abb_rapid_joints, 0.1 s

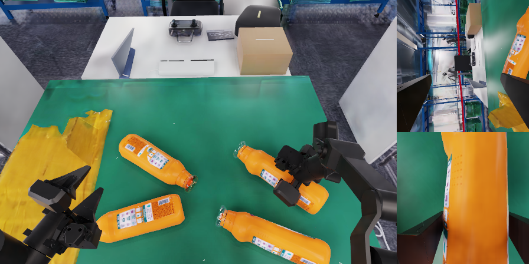R joints -12 127 91 -45 -16 -63, 447 -298 63, 21 24 -95, 79 -62 2, 65. L joints -2 59 20 32 19 92, 341 183 267, 93 -36 -11, -11 4 -99, 86. Camera 143 -54 726, 58 3 -81, 2 -100 -2
T_ROB_R: MoveAbsJ [-12.1,126.6,90.8,-45.2,-16.3,-62.9], vmax, fine, tool0;
T_ROB_R: g_MoveTo 64.6;
T_ROB_L: MoveAbsJ [-1.6,59.3,20.0,32.5,19.0,91.9], vmax, fine, tool0;
T_ROB_L: g_MoveTo 85.7;

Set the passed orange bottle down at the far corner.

T_ROB_R: MoveAbsJ [-12.5,126.8,88.7,-43.0,-16.1,-63.3], vmax, fine, tool0;
T_ROB_R: g_MoveTo 23.7;
T_ROB_L: g_MoveTo 86.0;
